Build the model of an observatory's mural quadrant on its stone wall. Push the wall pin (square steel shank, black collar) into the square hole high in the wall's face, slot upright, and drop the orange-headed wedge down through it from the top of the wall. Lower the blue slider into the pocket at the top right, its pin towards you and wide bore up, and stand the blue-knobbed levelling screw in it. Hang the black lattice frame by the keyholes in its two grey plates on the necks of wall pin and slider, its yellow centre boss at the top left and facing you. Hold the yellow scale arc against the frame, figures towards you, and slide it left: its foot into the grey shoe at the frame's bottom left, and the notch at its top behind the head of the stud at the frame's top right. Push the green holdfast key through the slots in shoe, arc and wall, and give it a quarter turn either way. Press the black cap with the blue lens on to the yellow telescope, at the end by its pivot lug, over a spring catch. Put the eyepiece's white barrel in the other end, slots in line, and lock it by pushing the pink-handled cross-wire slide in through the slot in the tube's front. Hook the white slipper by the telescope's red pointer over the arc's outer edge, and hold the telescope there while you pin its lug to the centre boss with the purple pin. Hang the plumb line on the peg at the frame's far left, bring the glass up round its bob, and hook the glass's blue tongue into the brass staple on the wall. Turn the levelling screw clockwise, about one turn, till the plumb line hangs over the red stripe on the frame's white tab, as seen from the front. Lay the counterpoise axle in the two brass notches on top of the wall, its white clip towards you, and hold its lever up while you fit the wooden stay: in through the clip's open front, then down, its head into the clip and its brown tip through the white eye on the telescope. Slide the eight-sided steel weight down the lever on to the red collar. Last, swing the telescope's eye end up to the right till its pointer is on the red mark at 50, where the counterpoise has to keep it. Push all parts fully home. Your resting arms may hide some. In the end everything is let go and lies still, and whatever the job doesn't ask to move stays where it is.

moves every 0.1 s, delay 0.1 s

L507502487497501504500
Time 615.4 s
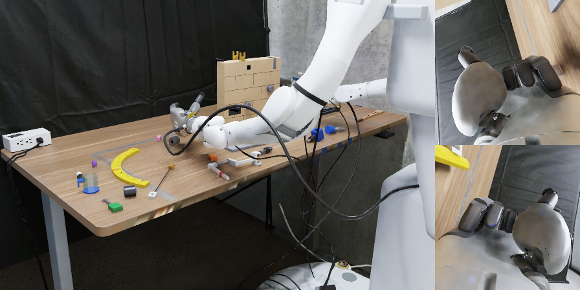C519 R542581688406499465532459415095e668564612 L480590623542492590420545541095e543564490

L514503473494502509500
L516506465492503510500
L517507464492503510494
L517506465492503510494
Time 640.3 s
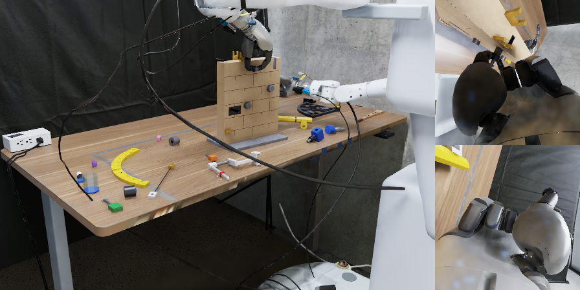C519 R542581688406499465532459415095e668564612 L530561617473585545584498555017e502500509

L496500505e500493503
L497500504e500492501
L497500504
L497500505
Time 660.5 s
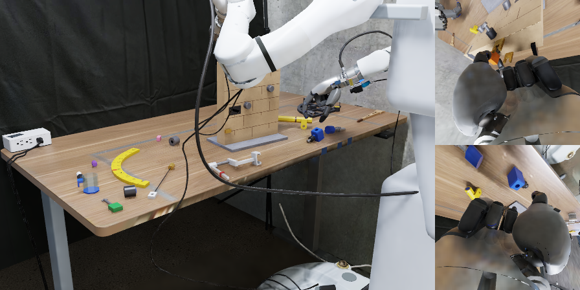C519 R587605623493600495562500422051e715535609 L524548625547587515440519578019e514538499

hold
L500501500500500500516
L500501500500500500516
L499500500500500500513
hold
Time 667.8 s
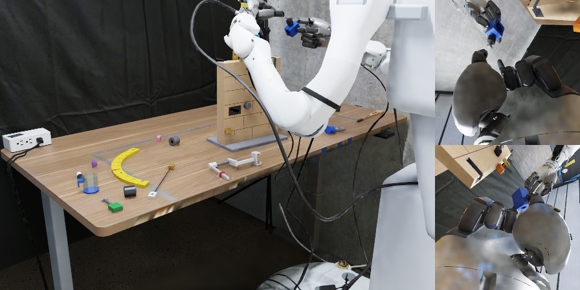C519 R565529628413519454549518415028e708554594 L549516617580530551452482586033e547566488

R498491502498501504490
R499493501499500503490
R500495502
R500498502
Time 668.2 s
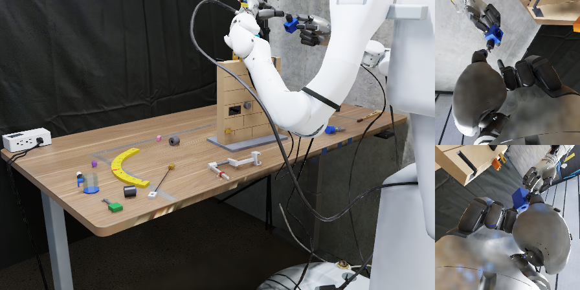C519 R564526628413515453549519415028e706555594 L549516617580530551452482586033e548566488

hold
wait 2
L509503506501498500500
L516505510502497499500
L518505508
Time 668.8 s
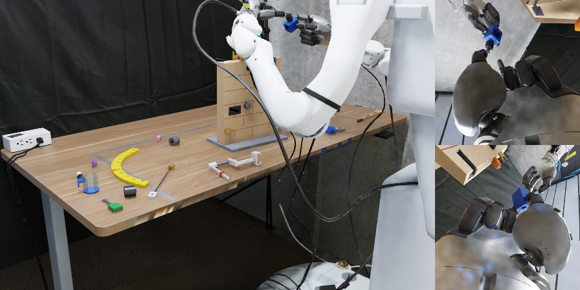C519 R564526628413515453549519415028e706555594 L552517620579529554450481584033e550567488

L514504506501500499500
L511503506502499499500
L511503506
L510503505
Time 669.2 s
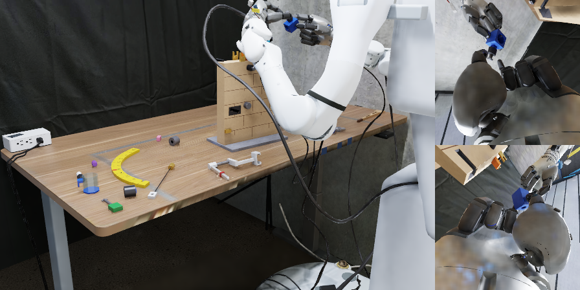C519 R564526628413515453549519415028e706555594 L556518622579527555449480583033e552568489

L507503504
L506503504
L506502503
L503501502
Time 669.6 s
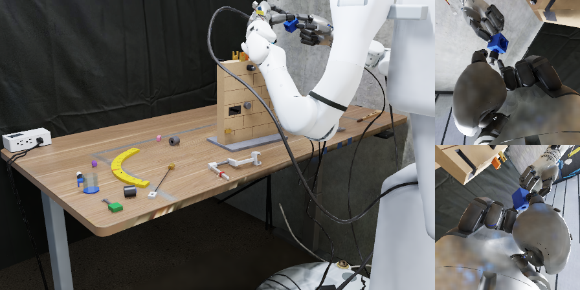C519 R564526628413515453549519415028e706555594 L559519623579527555449480584033e553569489

hold
L501498501500500500484
L502496502500499500484
L501496501500500501475
